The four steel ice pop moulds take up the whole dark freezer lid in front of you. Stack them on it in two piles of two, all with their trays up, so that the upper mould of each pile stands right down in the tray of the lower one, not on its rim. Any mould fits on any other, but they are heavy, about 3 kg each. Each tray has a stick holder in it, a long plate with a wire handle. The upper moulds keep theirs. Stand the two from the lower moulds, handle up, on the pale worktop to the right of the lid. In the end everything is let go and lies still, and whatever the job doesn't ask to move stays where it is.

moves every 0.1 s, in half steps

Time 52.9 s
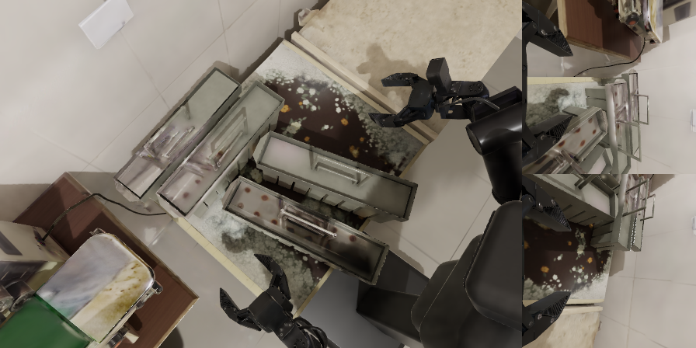C574 R573710363425558532539500592103e662700280 L484709251442557558571501571103e564696153

Re525488512
Re550476524
R510502505e561468530
R510502505e558464530
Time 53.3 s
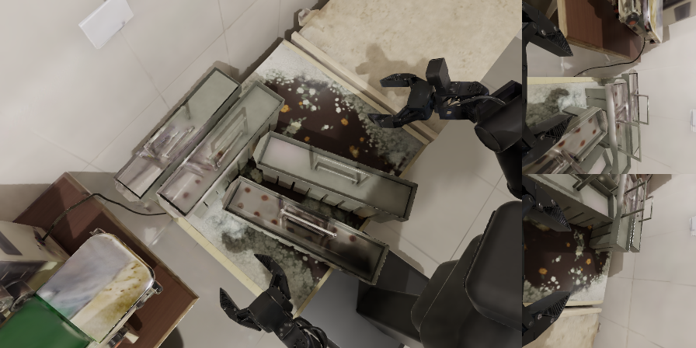C574 R572709363424557531539501592103e670696284 L484709251442557558571501571103e564696153

R510502505e557462532
R508504506e556458530
R514504512e560450534
R515502513503502494500e562442540
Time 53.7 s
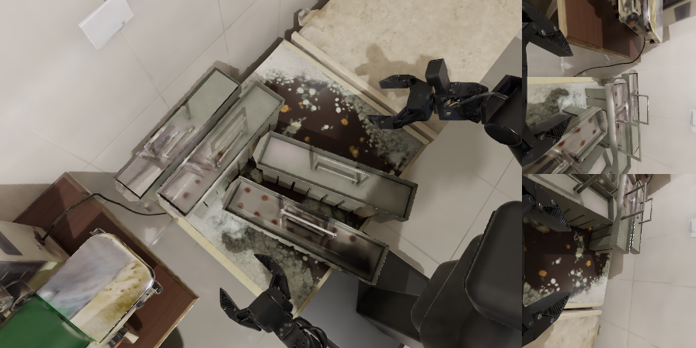C574 R572710362424557530538502592103e679689289 L484709251442557558571501571103e564696153

R512500513504504496500e562436540
R508500509e561432542
R506502503e557428543
R504500504e552424547
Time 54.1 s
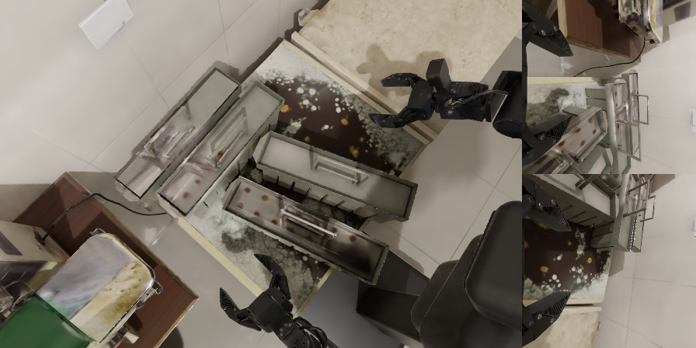C574 R573710363425558532539499592103e688679295 L484709251442557558571501571103e564696153

Re548422548
Re542420548
Re538416549
Re532414549
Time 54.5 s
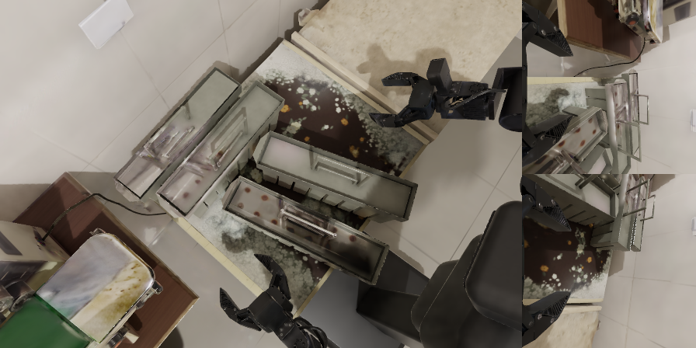C574 R573709363425558532539499592103e694668302 L484709251442557558571501571103e564696153

Re527414552
Re520416550
hold
hold
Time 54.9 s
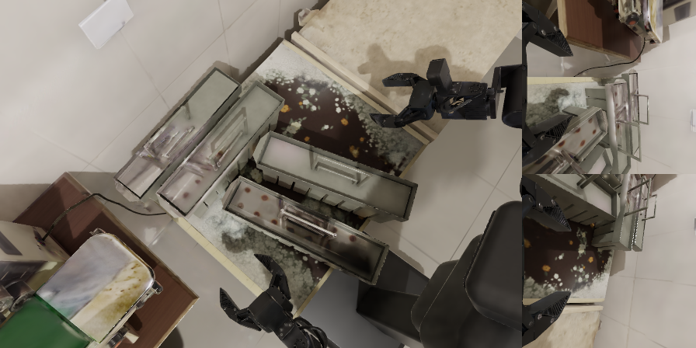C574 R574710363426558532539499592103e697658307 L484709251442557558571501571103e564696153

R494496500
R496496501
hold
hold
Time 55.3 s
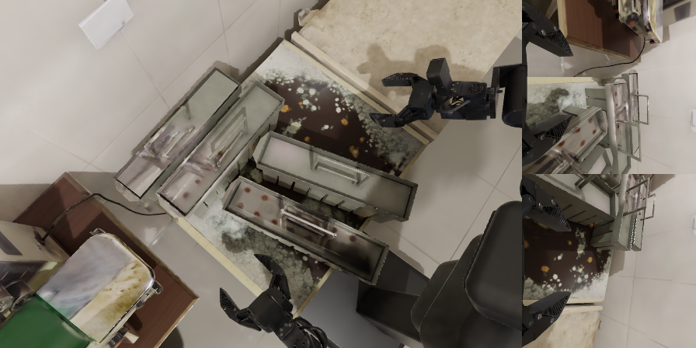C574 R573710363425558532540500592103e698656308 L484709251442557558571501571103e564696153

hold
hold
hold
hold
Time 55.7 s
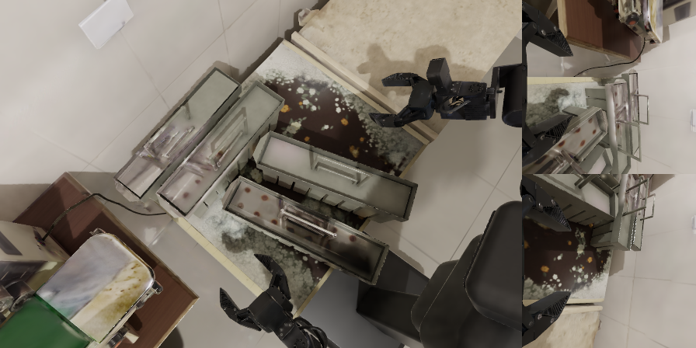C574 R573710363425558532540500592103e698655309 L484709251442557558571501571103e564696153

hold
R493496498501496499460
R486492497502492496460
R470482495504484493460
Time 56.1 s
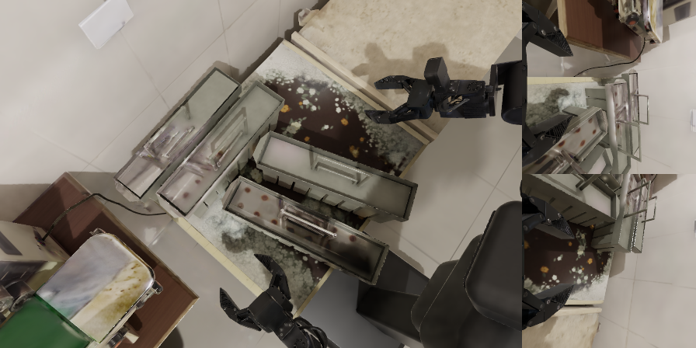C574 R571709363425559530536499593075e696654313 L484709251442557558571501571103e564696153

R458474496510478490465
R444466495513472488481
R438462492512468486490
R435458495513468485500
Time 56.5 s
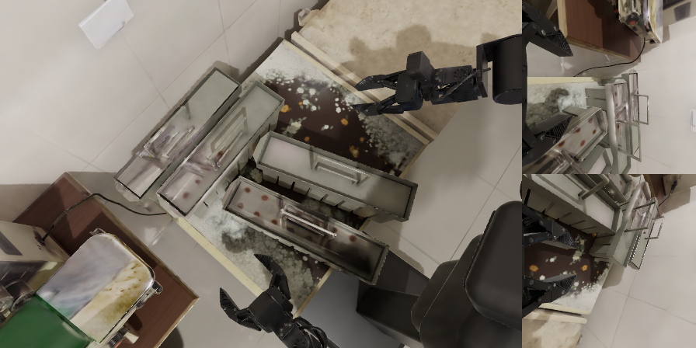C574 R561703361426565519516489598050e688647328 L484709251442557558571501571103e564696153

R438460495513468485500
R438460495515468486500
R439462497515468486500
R439462494513468485500
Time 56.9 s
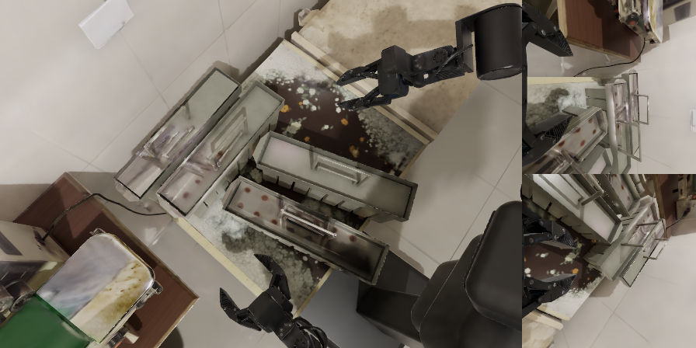C574 R549696359430571509492480598049e674635343 L484709251442557558571501571103e564696153

R438462495513468485500
R438462495513468485500
R438462498515470486500
R436464497513472488500
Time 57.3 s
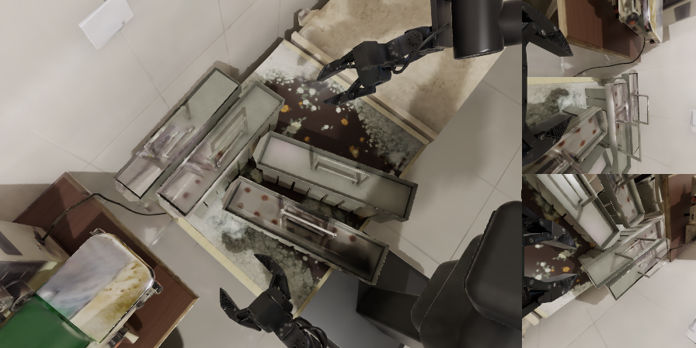C574 R536689357438578500468474591049e658621351 L484709251442557558571501571103e564696153

R437468494513472488500
R437472494514472489500
R434474494514472492500
R435480492514474492500
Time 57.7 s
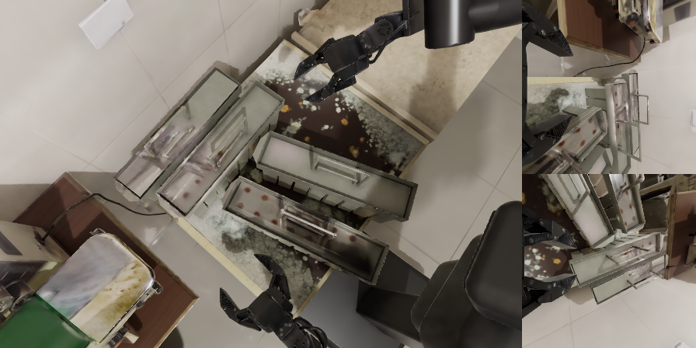C574 R523684356444583496449469580049e641610353 L484709251442557558571501571103e564696153

R435484492513476493500
R432486489511478495500
R432490492513480496500
R431494491513480499500
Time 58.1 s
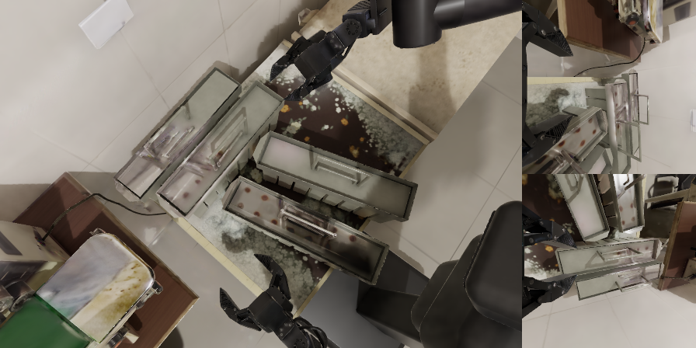C574 R509680354447584495436464568049e626605352 L484709251442557558571501571103e564696153

R432498489511482500500
R435504489510484502500
R432506489511486503500
R432510489511488506500
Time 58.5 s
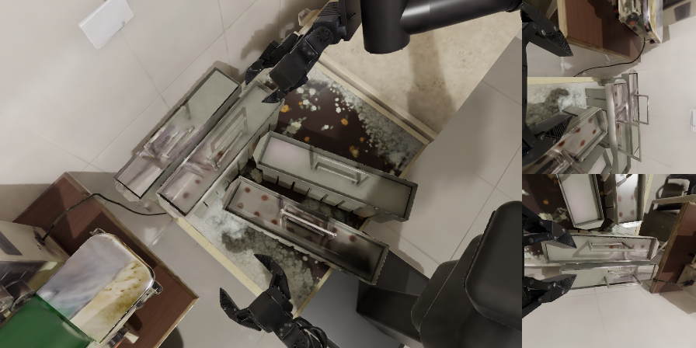C574 R495680352445583495430457557049e614605350 L484709251442557558571501571103e564696153

R433512487510488507500
R435518489508490509500
R435520489508492512500
R437524488507494513500
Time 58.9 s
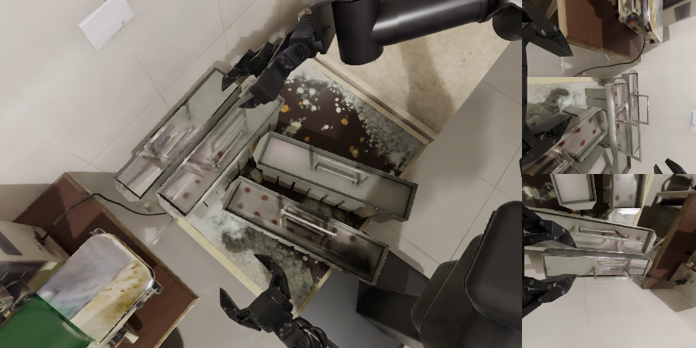C574 R481683350439579497430448549049e604609348 L484709251442557558571501571103e564696153

R438526487505494514500
R438530487507496516500
R440534488507496516500
R440536485505496517500
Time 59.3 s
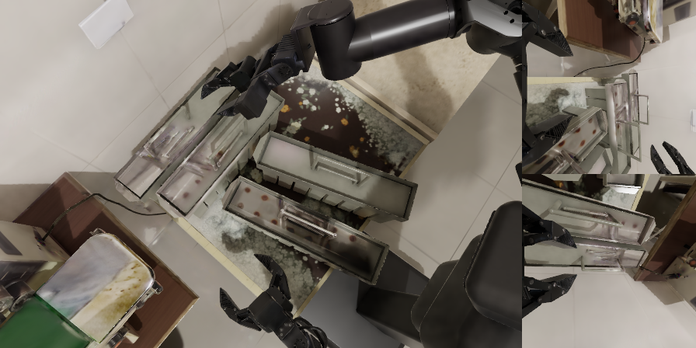C574 R468688347429570498436437544049e596615346 L484709251442557558571501571103e564696153

R442538488504498519500
R447538487504498516500
R456532489504498513500
R464526490502500511500
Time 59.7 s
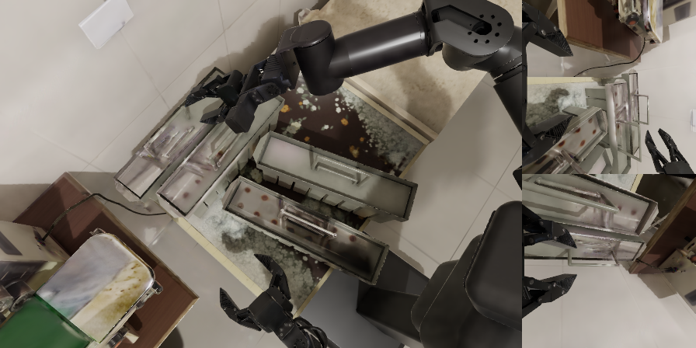C574 R457693345421562499444429542049e589623343 L484709251442557558571501571103e564696153

R480516497501500507500
R485514495501498504500
R482510498503500506500
R482512495503500506500
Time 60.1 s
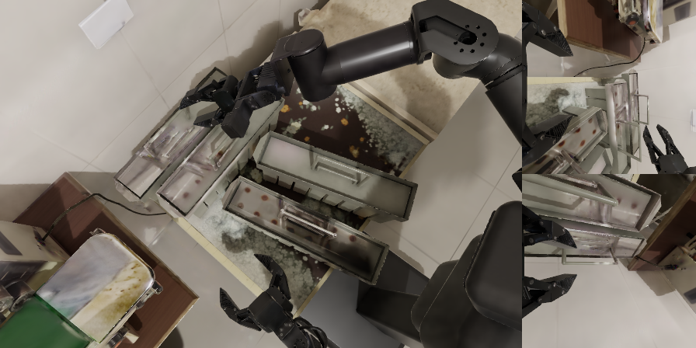C574 R453696344418558500447426541049e587627342 L484709251442557558571501571103e564696153

R485510495501498504500
R487508498501500504500
R490508498
R496506498
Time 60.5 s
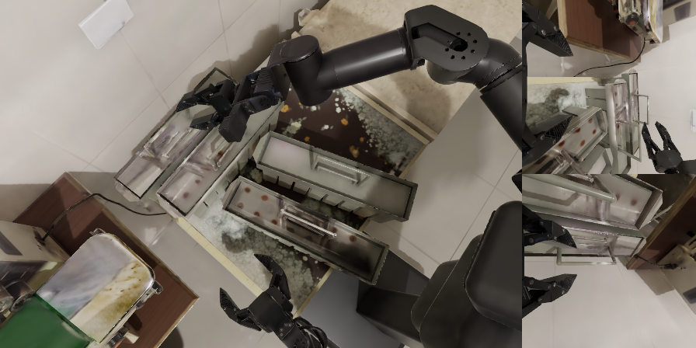C574 R451697344417556500449424540049e585629340 L484709251442557558571501571103e564696153

R494504500501498501500
R492504500501498504500
R490506498
R494506500
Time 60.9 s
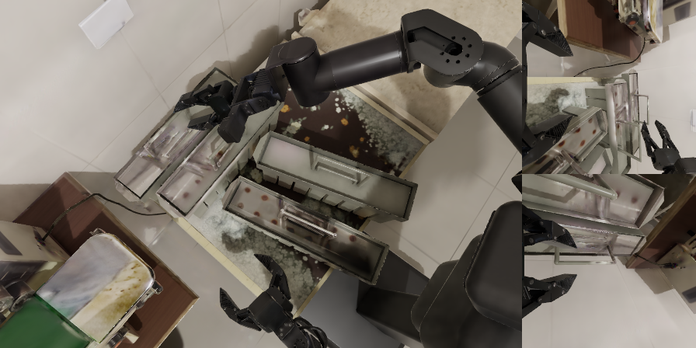C574 R449698344416554500450423540049e584631340 L484709251442557558571501571103e564696153

hold
hold
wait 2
R497502500
R491504503
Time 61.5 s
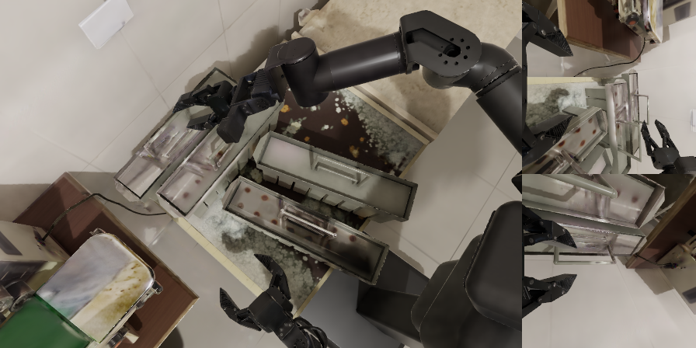C574 R449698344416554500450423540049e583632339 L484709251442557558571501571103e564696153

R480510502501500501500
R476514503
R483514499
R486512502
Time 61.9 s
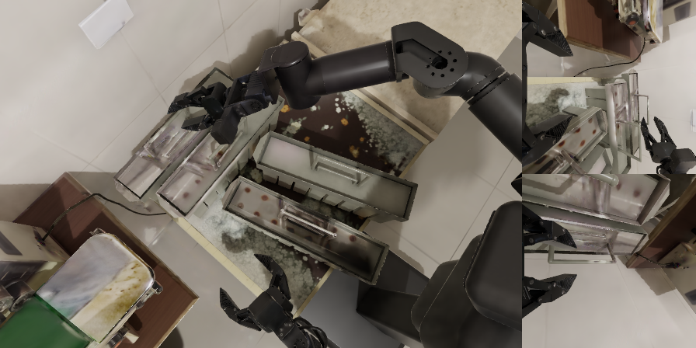C574 R445700344416554500451422539049e580635336 L484709251442557558571501571103e564696153

R487510501
R489510500
R490508501
R490508501
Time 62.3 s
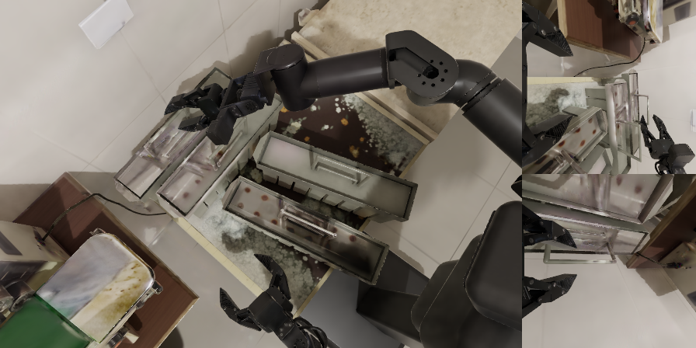C574 R442702344416554500451422539049e577638333 L484709251442557558571501571103e564696153

R494506500
R494506500e499518496
R493504501e496520493
R494504500
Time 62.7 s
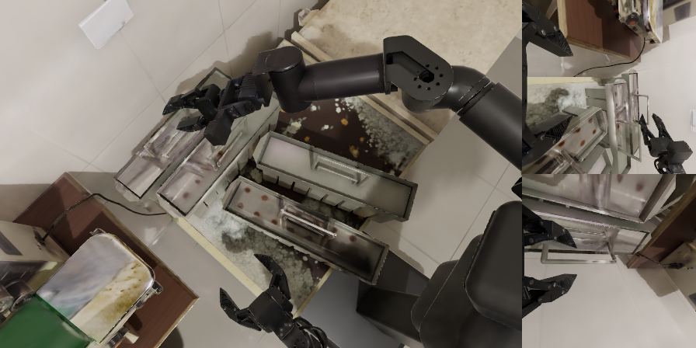C574 R441703344416554500451422539049e576640332 L484709251442557558571501571103e564696153

R497502500
hold
hold
hold
hold
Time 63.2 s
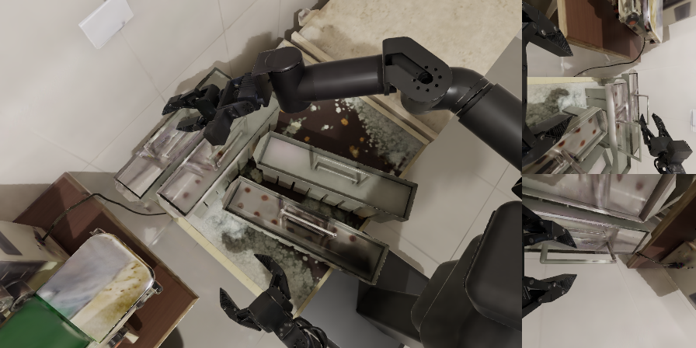C574 R441703344416554500451422539049e576641331 L484709251442557558571501571103e564696153

R500502500500500500460
R500502500500500500460
R500500500500500500461
R500498500500500500479
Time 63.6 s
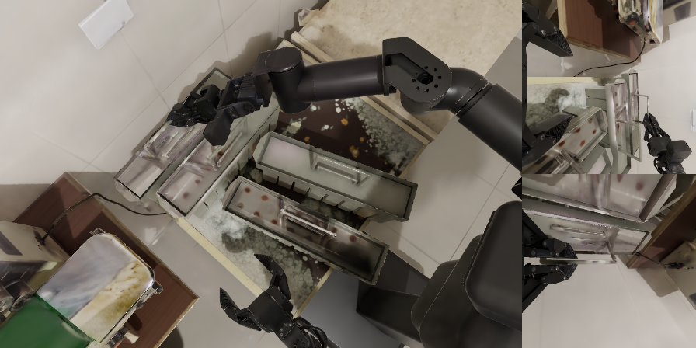C574 R441703344416554500451422539008e576641331 L484709251442557558571501571103e564696153

R500500500500500500493
R500500500500500500493
R500500500500500500493
R500494500
R500488500
R500472500
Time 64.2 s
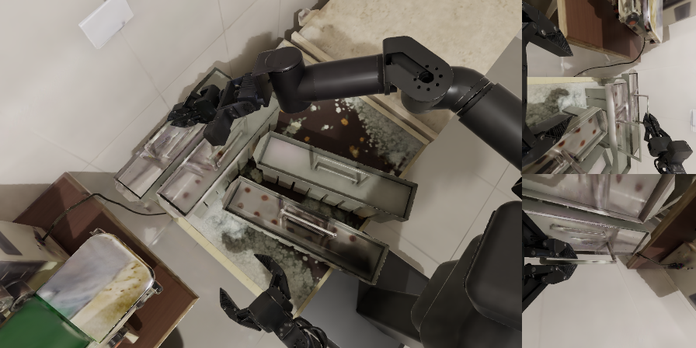C574 R441703344416555500450423539008e576640332 L484709251442557558571501571103e564696153

R499456501
R494436503
R491420505
R490420504
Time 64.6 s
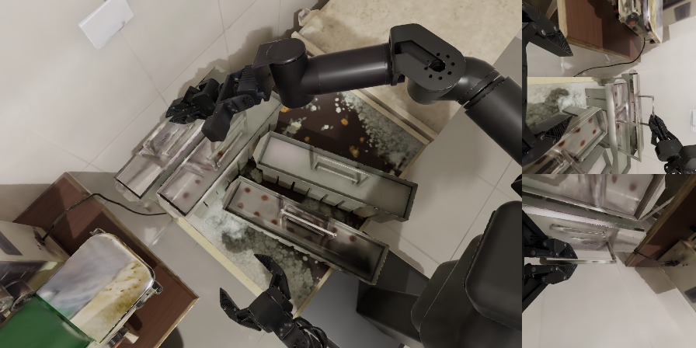C574 R442695344417556500449424539008e578635334 L484709251442557558571501571103e564696153

R490426504
R491444503
R493458504
R494470503e505500506
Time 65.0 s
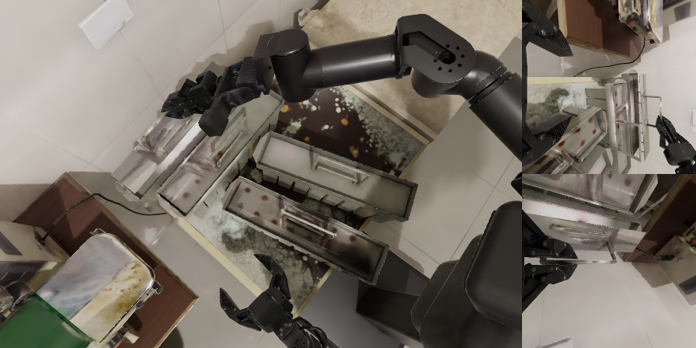C574 R442688344417556500449423539008e579631335 L484709251442557558571501571103e564696153

R494476503e504502504
R493480501
R493484501
R493484501
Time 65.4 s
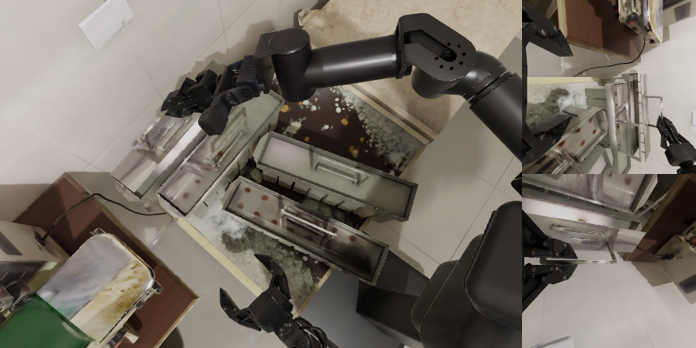C574 R442688344417555500449423539008e579632335 L484709251442557558571501571103e564696153

R494484500
R494486500
R496488501
R497492503
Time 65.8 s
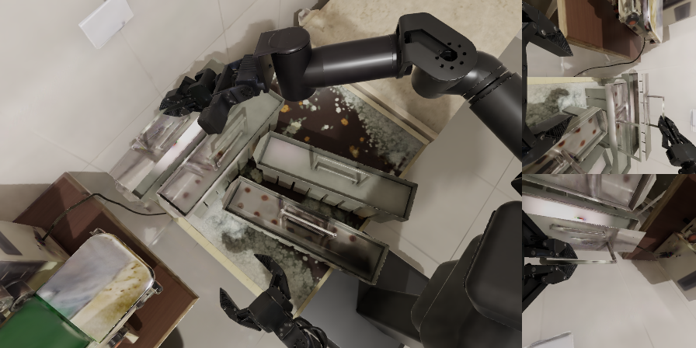C574 R441686344416554500450423539008e579632335 L484709251442557558571501571103e564696153

R499496501
hold
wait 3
R508498506
R515498510497504500493
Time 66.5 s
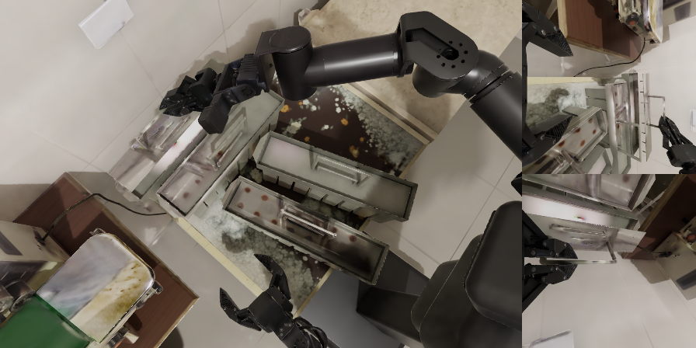C574 R442686345416554500451423540008e581631337 L484709251442557558571501571103e564696153

R537498528494510500493
R554500537494512500493
R561498544494514500493
R562498543493514498493
